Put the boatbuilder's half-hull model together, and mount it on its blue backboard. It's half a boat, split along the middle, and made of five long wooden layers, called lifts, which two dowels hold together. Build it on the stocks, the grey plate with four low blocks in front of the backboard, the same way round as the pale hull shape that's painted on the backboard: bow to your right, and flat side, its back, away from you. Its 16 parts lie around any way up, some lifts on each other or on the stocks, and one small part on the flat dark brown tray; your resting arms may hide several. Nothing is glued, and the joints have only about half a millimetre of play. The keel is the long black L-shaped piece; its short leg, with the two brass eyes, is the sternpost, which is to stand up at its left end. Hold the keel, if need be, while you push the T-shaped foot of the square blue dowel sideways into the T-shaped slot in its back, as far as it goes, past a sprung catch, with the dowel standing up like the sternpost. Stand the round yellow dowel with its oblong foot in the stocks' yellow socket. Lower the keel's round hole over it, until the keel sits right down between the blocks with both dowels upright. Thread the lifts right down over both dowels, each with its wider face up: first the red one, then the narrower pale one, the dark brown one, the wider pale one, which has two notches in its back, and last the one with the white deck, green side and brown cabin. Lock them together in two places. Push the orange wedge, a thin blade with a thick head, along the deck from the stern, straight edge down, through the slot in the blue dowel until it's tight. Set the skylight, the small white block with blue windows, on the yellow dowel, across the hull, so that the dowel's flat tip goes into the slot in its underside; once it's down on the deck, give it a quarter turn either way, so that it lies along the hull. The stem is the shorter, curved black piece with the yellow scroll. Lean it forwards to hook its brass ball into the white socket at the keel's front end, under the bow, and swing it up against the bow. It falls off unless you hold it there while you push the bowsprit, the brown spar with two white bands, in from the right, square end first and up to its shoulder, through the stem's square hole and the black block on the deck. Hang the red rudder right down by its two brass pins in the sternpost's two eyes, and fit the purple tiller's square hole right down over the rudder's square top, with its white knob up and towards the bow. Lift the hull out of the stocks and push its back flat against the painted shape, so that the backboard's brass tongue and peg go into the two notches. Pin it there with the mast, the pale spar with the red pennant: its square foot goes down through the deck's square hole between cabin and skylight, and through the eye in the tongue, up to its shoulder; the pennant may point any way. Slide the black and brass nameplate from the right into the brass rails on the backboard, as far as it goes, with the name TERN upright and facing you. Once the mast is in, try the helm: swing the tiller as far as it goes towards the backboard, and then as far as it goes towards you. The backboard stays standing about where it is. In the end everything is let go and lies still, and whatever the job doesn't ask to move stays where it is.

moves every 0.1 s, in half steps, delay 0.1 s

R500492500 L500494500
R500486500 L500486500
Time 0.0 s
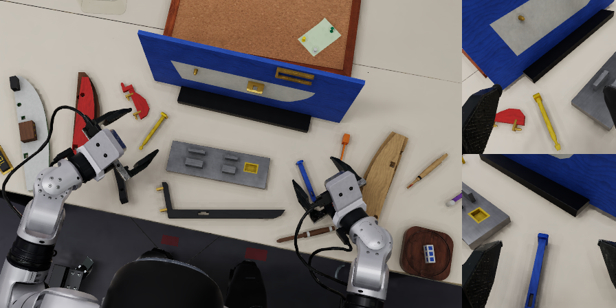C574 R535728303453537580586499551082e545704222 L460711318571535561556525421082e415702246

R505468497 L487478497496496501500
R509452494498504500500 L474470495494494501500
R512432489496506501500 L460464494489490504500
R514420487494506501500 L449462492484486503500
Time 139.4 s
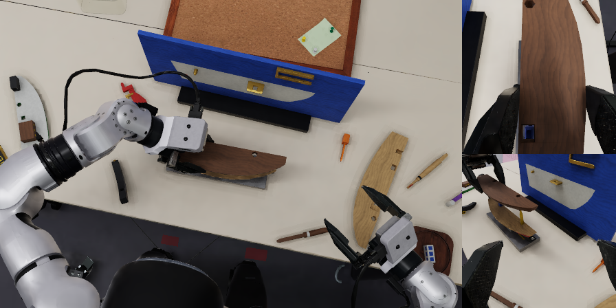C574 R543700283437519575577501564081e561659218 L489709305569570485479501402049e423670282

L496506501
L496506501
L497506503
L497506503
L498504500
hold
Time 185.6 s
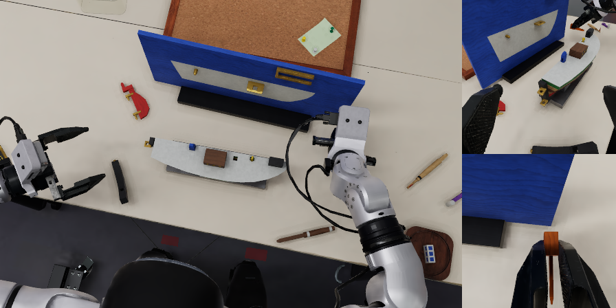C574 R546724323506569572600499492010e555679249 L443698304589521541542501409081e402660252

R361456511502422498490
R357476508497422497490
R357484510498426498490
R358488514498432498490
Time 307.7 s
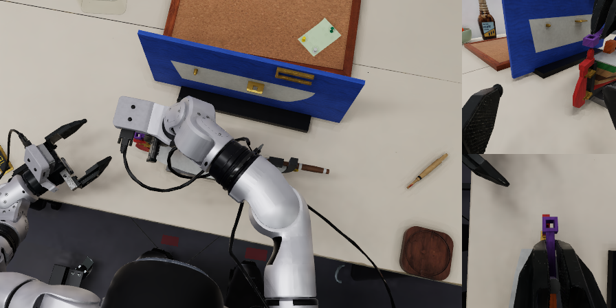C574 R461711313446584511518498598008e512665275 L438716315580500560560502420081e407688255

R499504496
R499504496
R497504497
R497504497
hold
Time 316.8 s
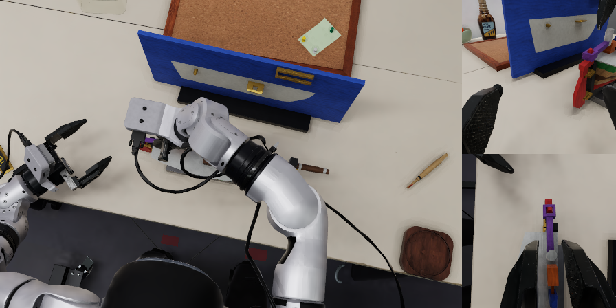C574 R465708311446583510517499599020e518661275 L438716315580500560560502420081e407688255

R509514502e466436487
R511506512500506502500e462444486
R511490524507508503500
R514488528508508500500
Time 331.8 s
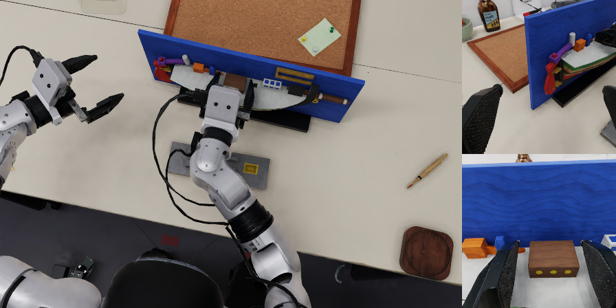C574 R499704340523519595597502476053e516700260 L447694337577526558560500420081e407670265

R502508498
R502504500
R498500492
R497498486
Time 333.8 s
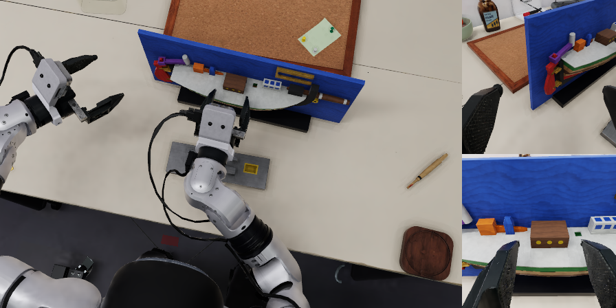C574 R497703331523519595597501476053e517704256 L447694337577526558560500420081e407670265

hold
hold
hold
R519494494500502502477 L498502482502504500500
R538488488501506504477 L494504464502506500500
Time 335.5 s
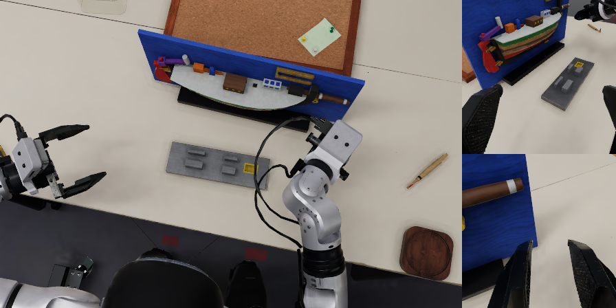C574 R552717319552546572580504440030e537705244 L443698305589520541541502409081e402659253

R635550463477528517500 L493508495
R629546454477524519500 L493508495
R615540447479520517500 L495506497
R595534449483516516500 L498504498
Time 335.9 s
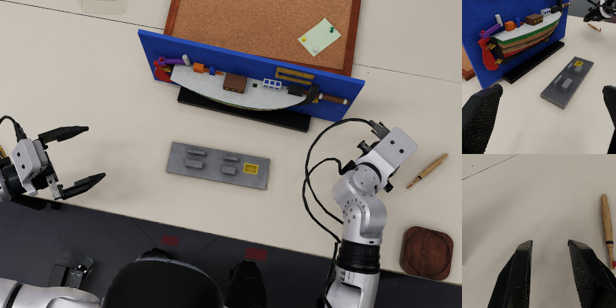C574 R575726312557560555570500428030e545700243 L443698305589521541542502409081e402659253

R568526457489512515500
R556516464492510512500
R541508473496508509500
R536506476497508507500
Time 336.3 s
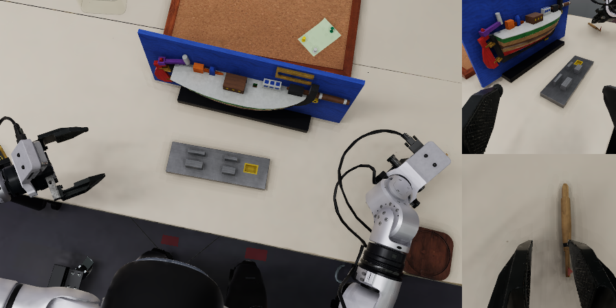C574 R586731305556569546565499424030e549697242 L442699305589521541542501409081e402659253

R524500487499506504500
R515496495
R510494498
R508492498
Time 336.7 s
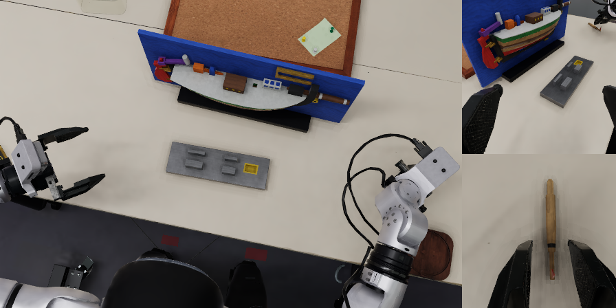C574 R589733302555571544563499423030e550696241 L442699305589521541542501409081e402659253

R508492498
R508492500
R506494501
R504496499
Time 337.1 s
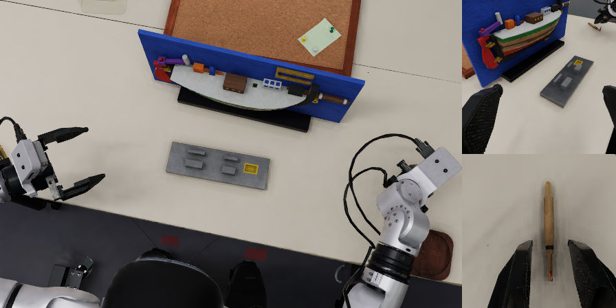C574 R590732302555571544563499422030e550696241 L442699305589521541542501409081e402659253

hold
hold
hold
hold
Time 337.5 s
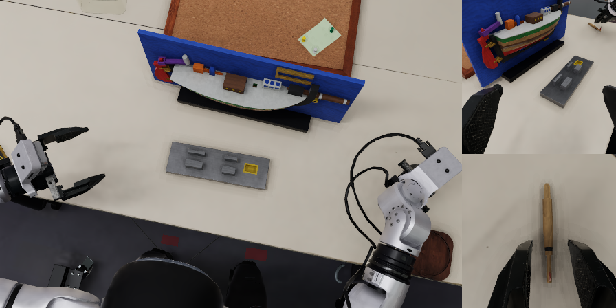C574 R590732302555571544563499422030e550695242 L442699305589521541542501409081e402659253

R508510509
R515518513502498498500
R523522513
R519518504
R515512505
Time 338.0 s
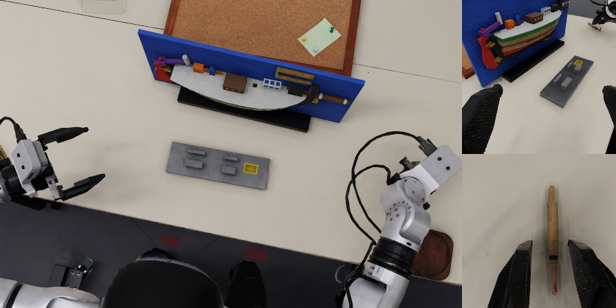C574 R591734305554571546563501423030e550694244 L442699305589521541542501409081e402659253

R513512505
R514512507
R511514506
R511514506
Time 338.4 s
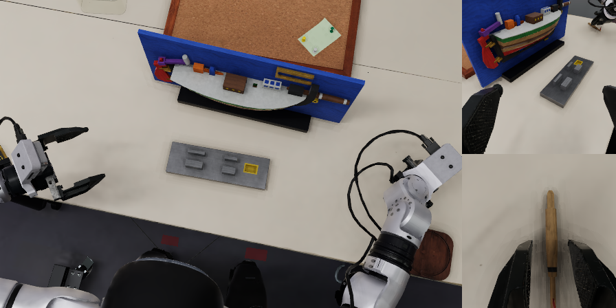C574 R594736306555570545563501422030e550693246 L442699304589521541542501409081e402659253

R509514506
R509512504
R504510501
R502506500
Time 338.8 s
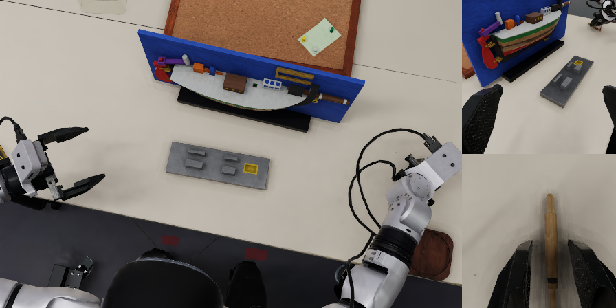C574 R595738307555570545563501422030e550692248 L442699304589521541542501409081e402659253

hold
hold
R498502502500500498469
R498500502500500498469
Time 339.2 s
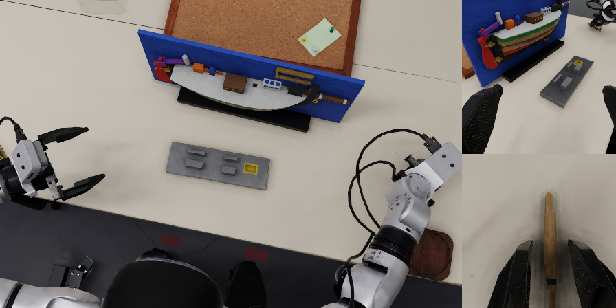C574 R595738307555570545563500422023e549692249 L442699304589521541542501409081e402659253

R500500502500500498483
R500498500500500498491
R500498500500500500491
R498498502502500500491
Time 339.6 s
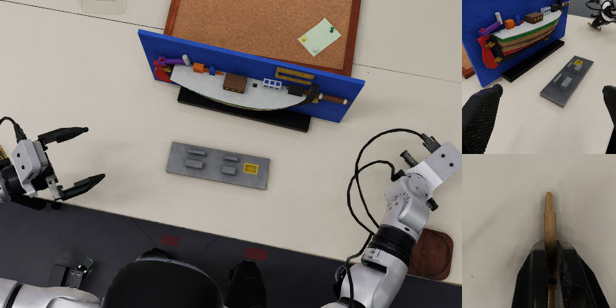C574 R595738307556570545563500423010e549692249 L442699304589521541542501409081e402659253

hold
hold
hold
hold
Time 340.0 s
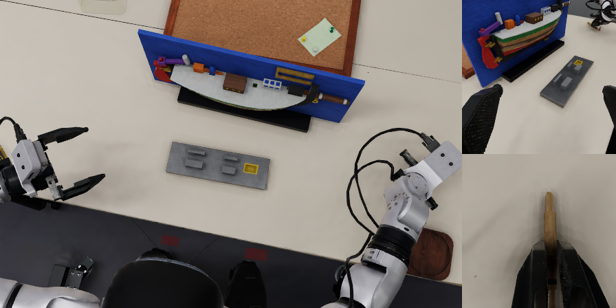C574 R595738307556569546563500423010e549692249 L442699304589521541542501409081e402660253

R500494498 L510494516
R499488496 L520490535498504502500
R494470501500494498491 L532484555498506502500
R491454504499488496491 L537486566495506505500
R485436507499480494491 L550472583491502514500
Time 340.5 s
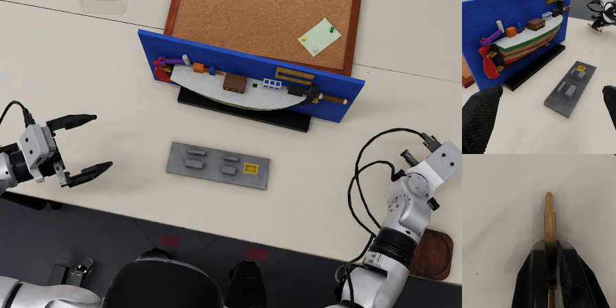C574 R595735307556569546564499424010e550692247 L447696311590521538539501408081e403661256

R480424510499476494491 L561458595487500523500
R458414521496456482491 L568446600484494530500
R441410529494438473491 L569446596482490532500
R423410531489424466491 L557462586482486530500
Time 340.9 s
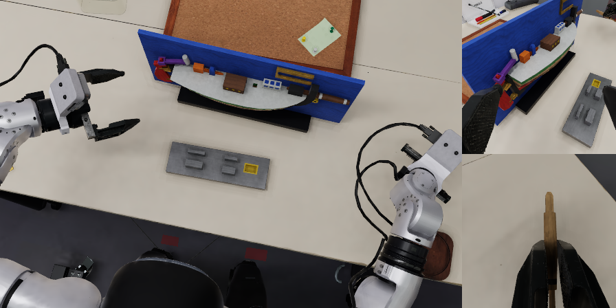C574 R591721309552564556577492437010e554689243 L460686327588533535536502407081e407665266

R418418526486424462491 L550476579483484526500
R416424520483426459491 L532490563486484519500
R418424519484428454491 L521488549491486514500
R426418518489432449491 L509494525495492507500
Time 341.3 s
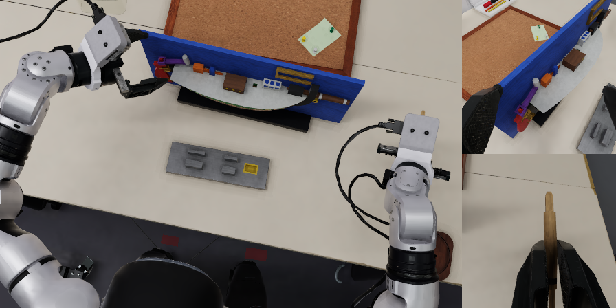C574 R577706314537559572592468479010e559681240 L469681340579548538543501410081e418663279

R430418519493434448491 L508492510
R427424522495434450491 L507490503
R425426524497432449491 L509488502
R422444517493432448491 L510486500
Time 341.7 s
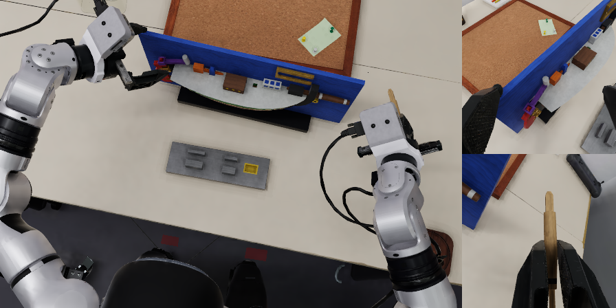C574 R564691318520553583579441518010e561670239 L469682342576551539546500411081e421662281

R423452512493434446491 L512486499
R420470507491436447491 L510488500
R421482503488438445491 L506490501
R424496498488438443491 L504492499
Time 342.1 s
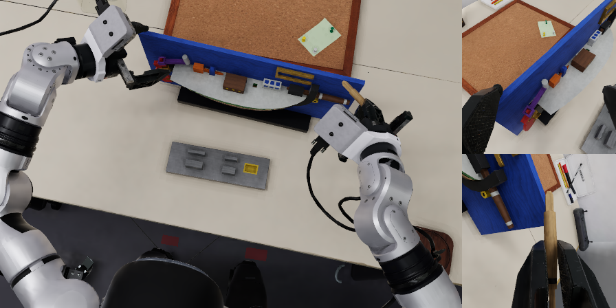C574 R548684319499554584543424549010e561663240 L470681342577551539545500411081e421662281

R426504497487440441491 L502496500
R429514501489440441491
R429516505491442439491
R437522513494444436491
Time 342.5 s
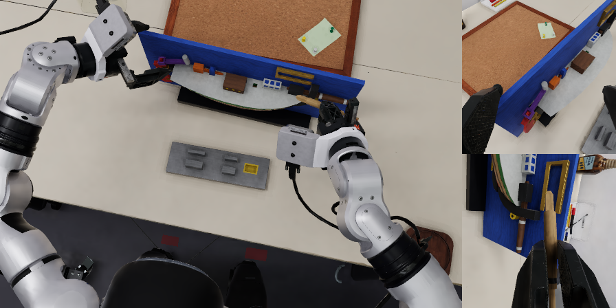C574 R533685319486563577493422562010e559660244 L470680342577550539545500411081e421661281

R439522523498446435491
R446524536500450433491
R453522547501454430491e455484567
R457522556503458426491e442478572
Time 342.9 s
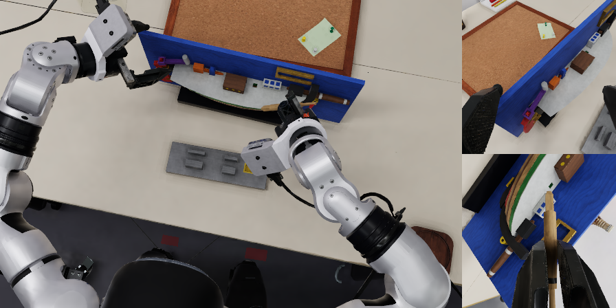C574 R519690322484570570443436552010e554660253 L470680342577550539545500411081e421661281

R466524560500462424491
R476520558500470424491
R486510558502476424491
R500500549505486438491
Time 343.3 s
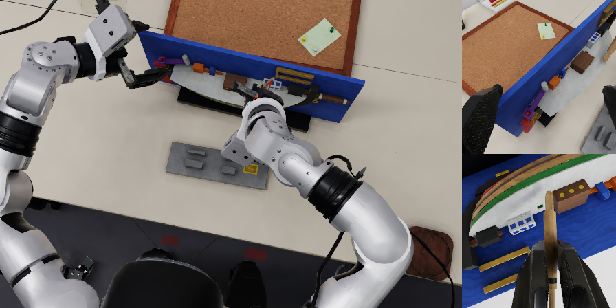C574 R509694330498574567410469531010e543656265 L470680342577550539545500411081e421661281

R504494538503490448491
R510490529503496467491
R507488523503498475491
R510488516503502487491
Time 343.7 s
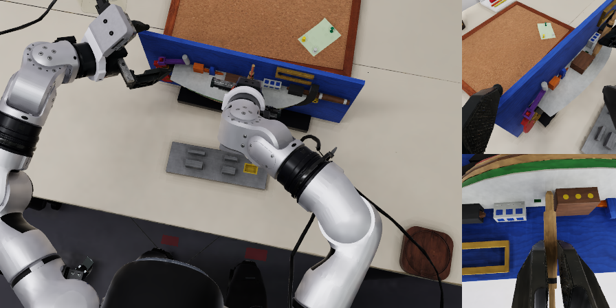C574 R507695335512573568402496521010e534654270 L470680342577550539545500411081e421661281

R509488512505502495491
R510488510506504499491
R508486509
R506488509
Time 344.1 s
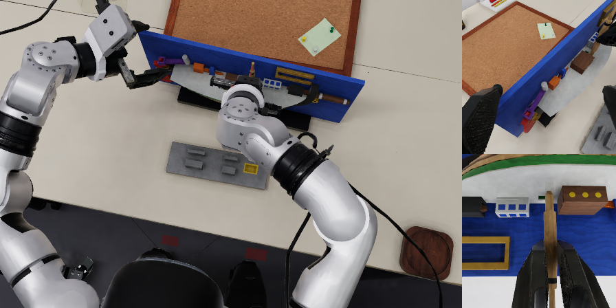C574 R508695336514572568402500520010e532654271 L470680342577550539545500411081e421661281

R506488509
R506488509
R501490506
R499492504
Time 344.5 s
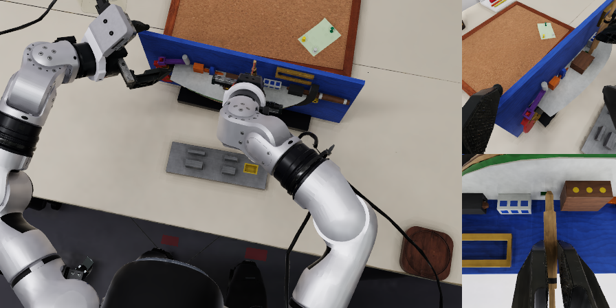C574 R508695337515571569402500522010e532654271 L470680342577550539545500411081e421661281

R498494502
R498496500
hold
hold
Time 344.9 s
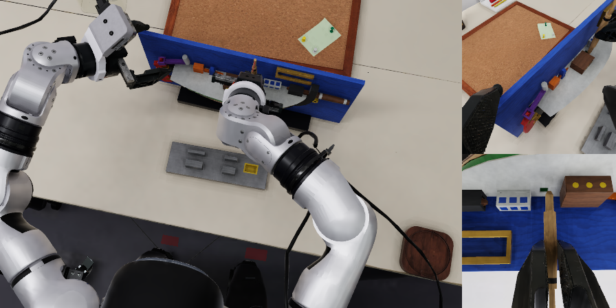C574 R508694337515571569402500522010e532654271 L470680342577550539545500411081e421661281

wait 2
R505500503
R510502508498500498491
R510502508
R507506505
R502510500
R502508500
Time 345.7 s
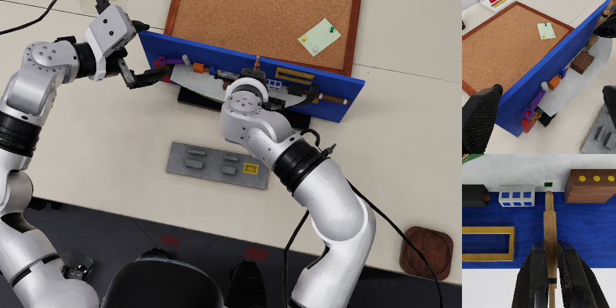C574 R509693338516571569403500523010e532654271 L470680342577550539545500411081e421661281

R502508500
R502508498
R502508498
R502508498
R502506500
R502506500
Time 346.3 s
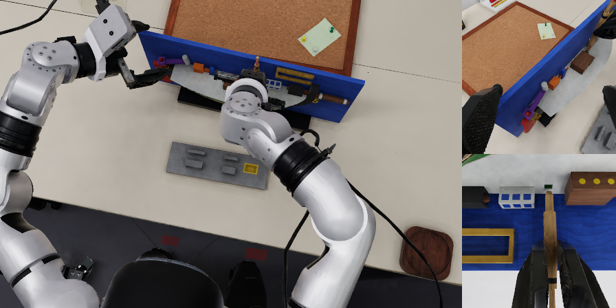C574 R509694338516571569403501522010e532654271 L470680342577550539545500411081e421661281

hold
hold
hold
hold
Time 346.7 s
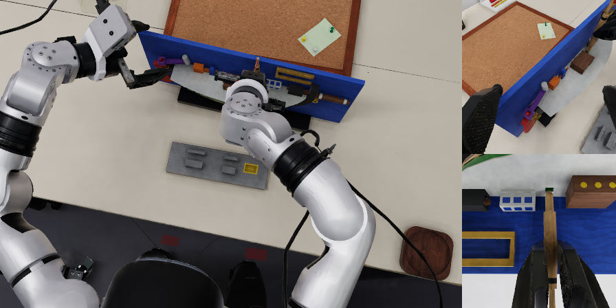C574 R510695338516571569403501522010e532654271 L470680342577550539545500411081e421661281

R498500500500498502491
R498502500
R498504500
R500506500
R500506500
